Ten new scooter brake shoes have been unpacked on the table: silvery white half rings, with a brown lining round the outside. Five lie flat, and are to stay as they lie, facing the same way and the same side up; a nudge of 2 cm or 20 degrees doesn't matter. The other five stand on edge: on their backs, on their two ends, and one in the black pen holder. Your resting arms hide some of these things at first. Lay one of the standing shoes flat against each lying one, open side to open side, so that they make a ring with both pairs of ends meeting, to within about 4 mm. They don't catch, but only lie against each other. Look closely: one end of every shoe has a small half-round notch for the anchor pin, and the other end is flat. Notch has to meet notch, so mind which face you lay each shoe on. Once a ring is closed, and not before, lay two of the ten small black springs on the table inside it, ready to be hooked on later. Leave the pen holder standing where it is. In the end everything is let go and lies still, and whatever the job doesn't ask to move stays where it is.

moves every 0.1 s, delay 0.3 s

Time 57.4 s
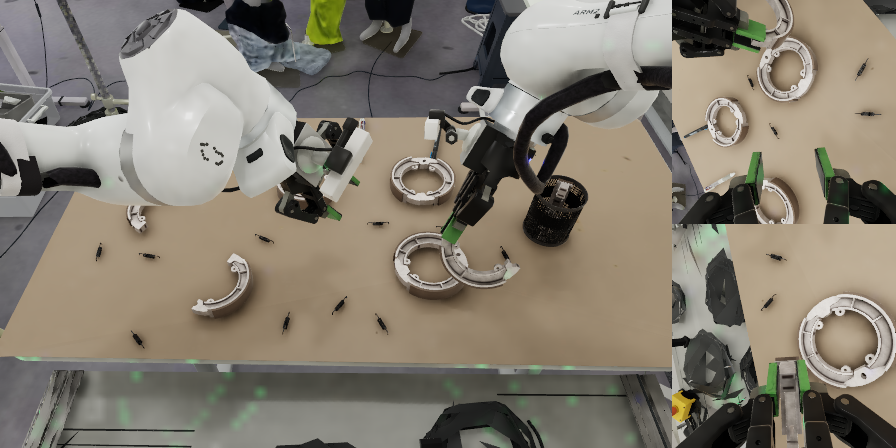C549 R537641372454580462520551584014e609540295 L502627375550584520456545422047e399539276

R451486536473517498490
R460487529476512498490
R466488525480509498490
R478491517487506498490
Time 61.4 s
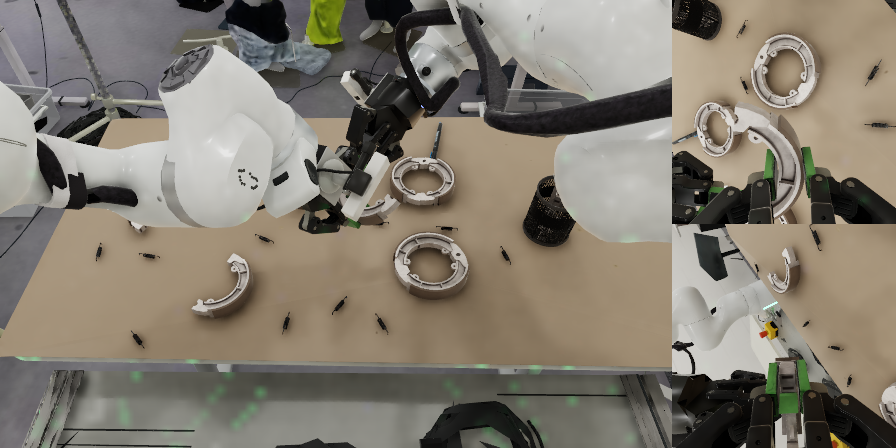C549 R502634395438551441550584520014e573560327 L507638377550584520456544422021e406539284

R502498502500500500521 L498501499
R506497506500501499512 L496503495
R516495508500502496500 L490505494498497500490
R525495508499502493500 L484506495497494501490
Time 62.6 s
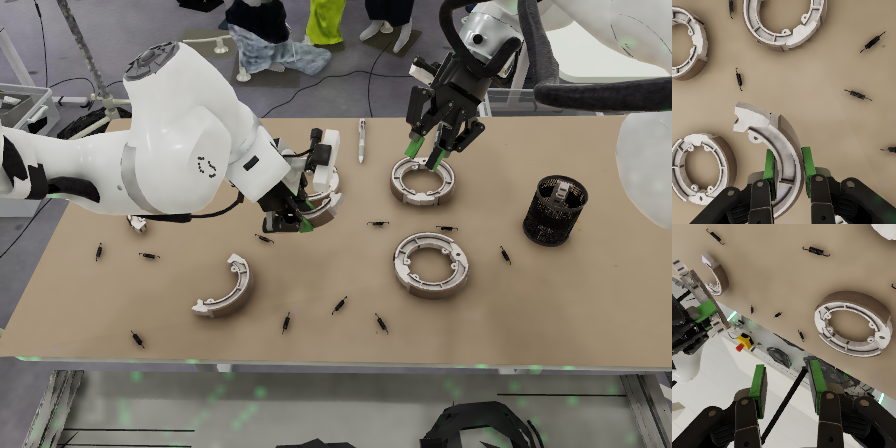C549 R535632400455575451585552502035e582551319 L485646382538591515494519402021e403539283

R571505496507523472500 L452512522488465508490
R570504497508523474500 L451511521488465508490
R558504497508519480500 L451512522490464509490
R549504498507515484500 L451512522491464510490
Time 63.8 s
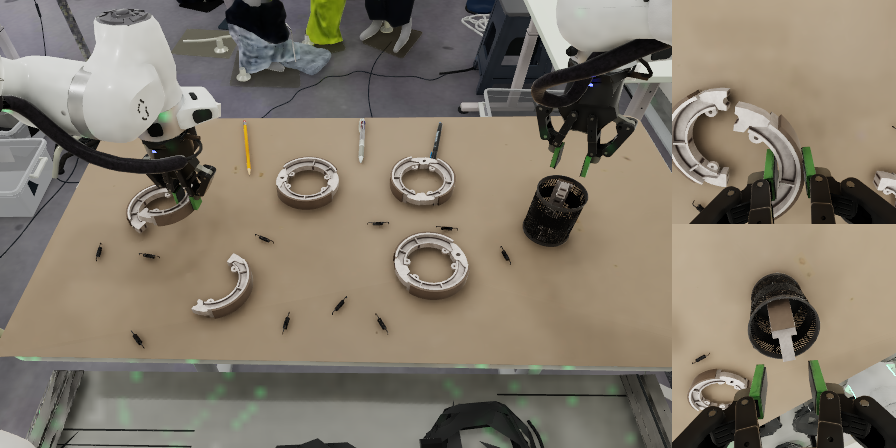C549 R591634399502599483583489446035e612540296 L430661405499600500597501475021e405542302

R502500501
L500500498
L500500498
hold
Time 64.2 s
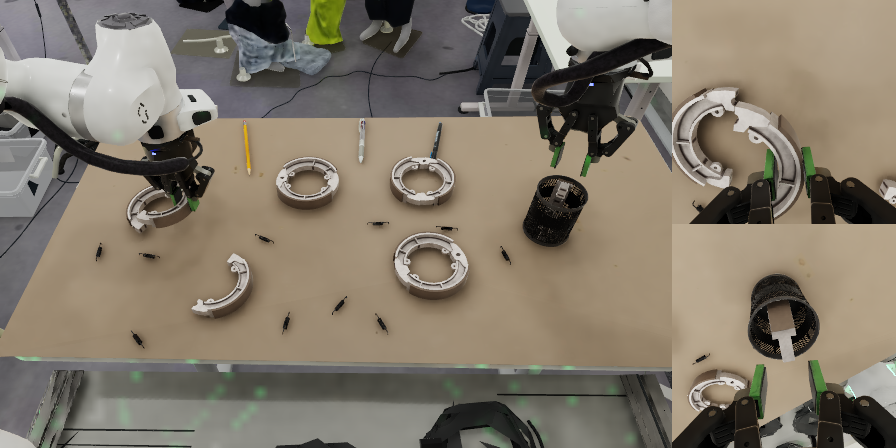C549 R592634400502599483583489446035e612540296 L429663406498600500597502478021e405542303

hold
hold
hold
hold
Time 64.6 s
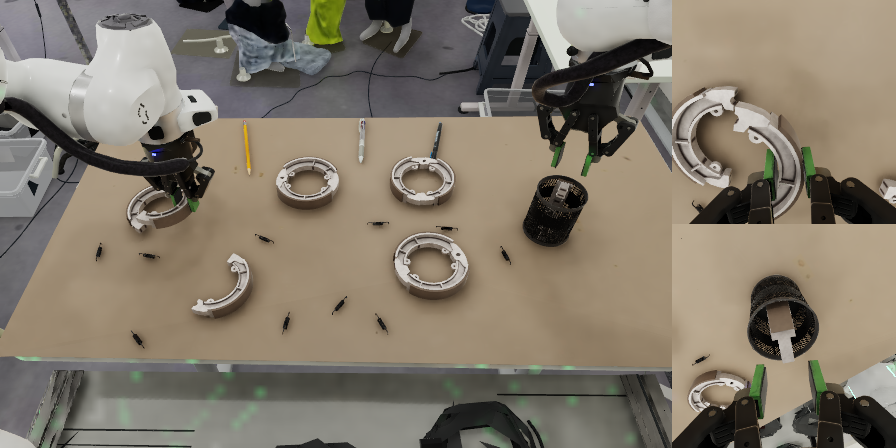C549 R592634400502599483583489446035e612540296 L429663405498600500597502478021e405542303

hold
R500503499503498501500 L500502501
R499505498505497502500 L499505501
R499511495507495503500 L498512502
R500515494508495503500 L497517503
R499520496507496502500 L496518504500499500490
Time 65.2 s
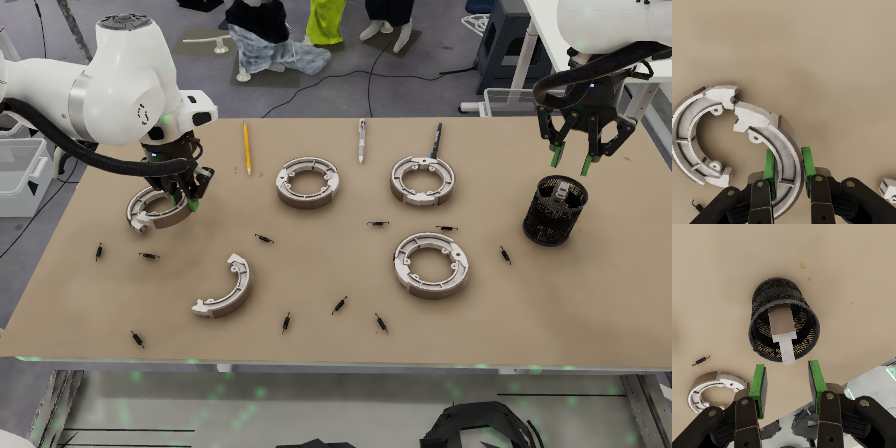C549 R592635400502599485584491447035e613540295 L429663405498600500597502478021e405542303

R499521496505497502500 L496516504
R499515498 L496510504
R499510499 L497507503
R500504500 L498503503
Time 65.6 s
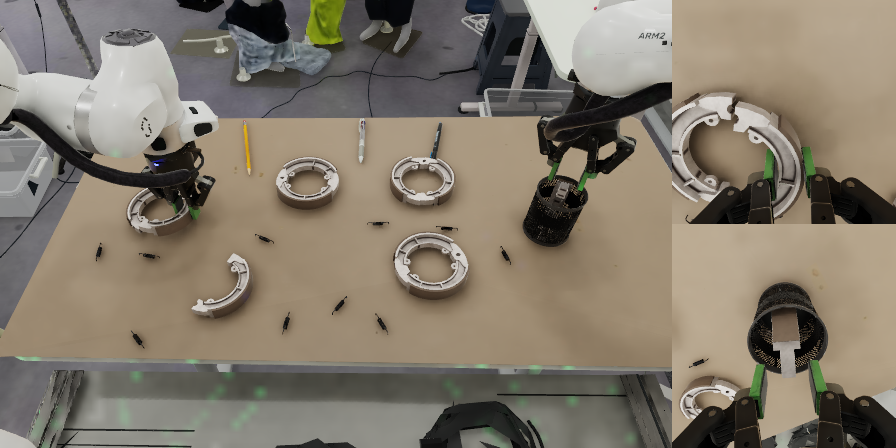C549 R592641398499600495588499452035e620540290 L428669406498600499598502478021e405543306

L498502502
L499502502
L499501502
hold
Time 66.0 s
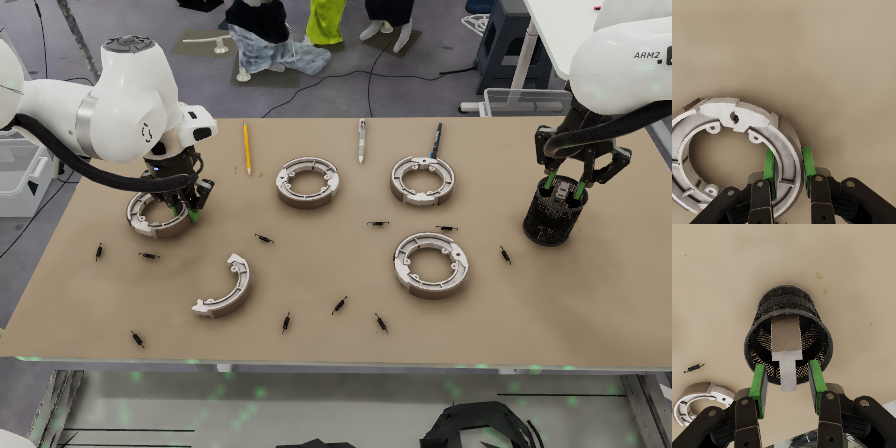C549 R592645398498600496588500453035e620540290 L427671407498600500598502479021e405544308

hold
hold
hold
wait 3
R500499500500500500465 L500500500500500499517
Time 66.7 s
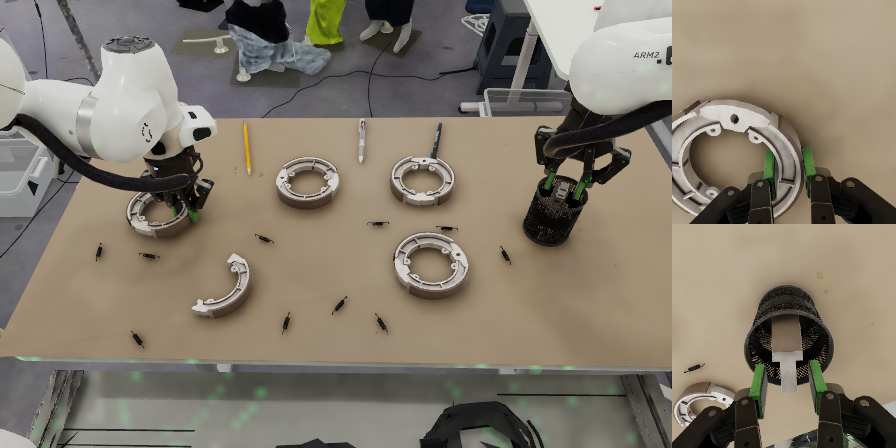C549 R592645398498600496588500453035e620540290 L426672407498600500598502479021e405544309

R500499500500500500465 L500500499500500499517
R500499499500500500468 L500494499500500500517
R500500499500500500478 L501487499500500500511
R500499498500500499487 L501478499
R499499498500500499487 L501474499
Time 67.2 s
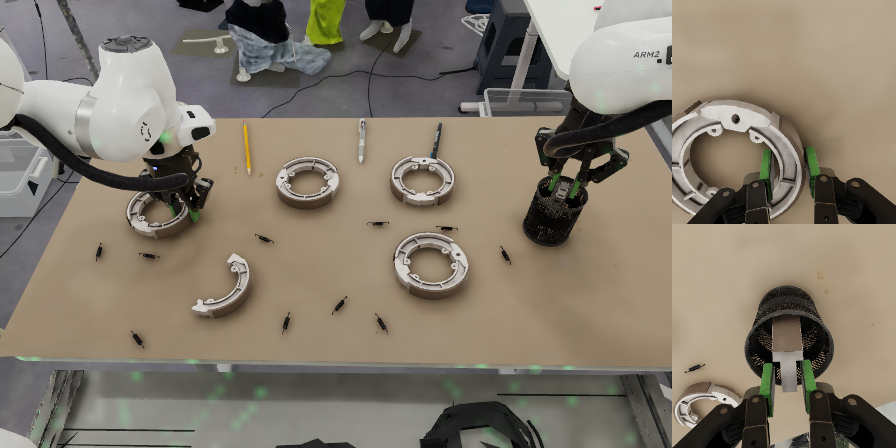C549 R592645398498600496588500453018e620540290 L426671407498600500598501479031e405544308

R499496496501501499487 L509472498501502497500
R499493496502501499490 L518471498502505495500
R499483495 L533477497504510492500
R499475495502500498490 L541483497506513490500
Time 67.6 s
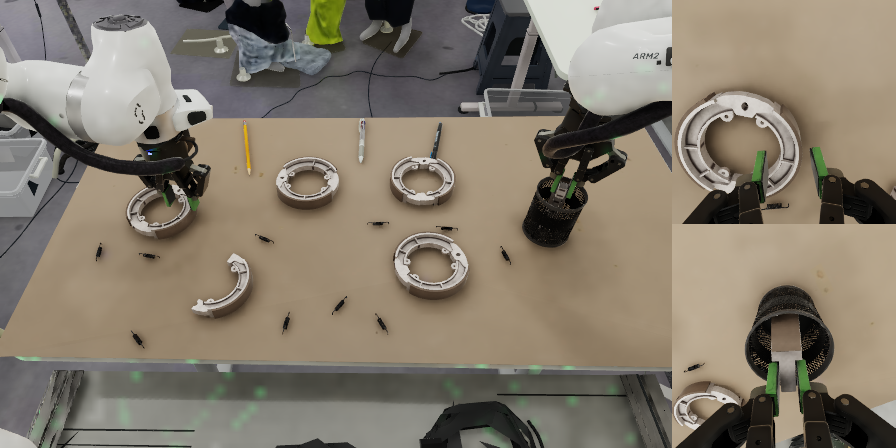C549 R591645398499600496588500453014e620540289 L427663408499600500598501478038e405542304

R500460496 L555487497509516486500
R500452497 L561487497511519485500
R498446499501499500490 L567485496513520484500
R495446501501498501490 L568486497514520484500
